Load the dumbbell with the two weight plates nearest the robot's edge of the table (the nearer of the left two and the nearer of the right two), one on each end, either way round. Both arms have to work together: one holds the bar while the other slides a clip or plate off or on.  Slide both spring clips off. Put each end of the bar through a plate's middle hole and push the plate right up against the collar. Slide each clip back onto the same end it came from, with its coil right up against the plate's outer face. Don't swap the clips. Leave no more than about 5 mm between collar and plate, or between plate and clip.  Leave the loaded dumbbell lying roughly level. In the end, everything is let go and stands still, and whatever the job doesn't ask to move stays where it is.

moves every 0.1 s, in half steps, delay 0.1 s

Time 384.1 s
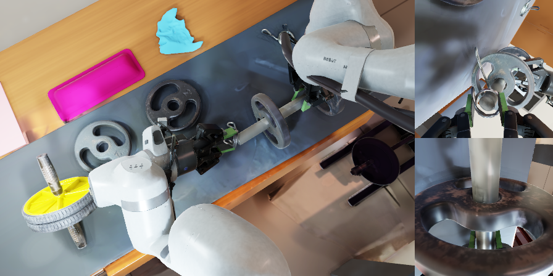C575 R558734332498595469553475419028e609602267 L515732310582538542506420560038e517626214

R498504506 L534498471501476498490
R497504507 L533498473501476498490
R497504507 L533498475499476497490
R497504507 L534498476499476497490
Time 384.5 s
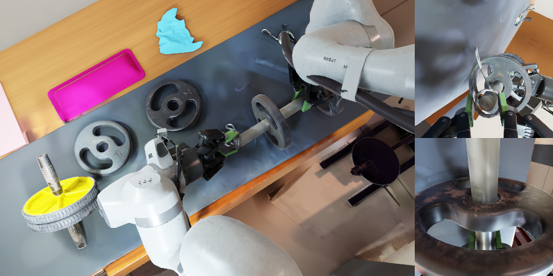C575 R558733332498595469553475419028e609602267 L516731308576538553499420560038e521621211

R497504507 L534498476499476497490
R497504507504504500490 L536498476501478498490
R497504507504504500490 L536498476501478498490
R496504509504504500490 L537498479499478497490
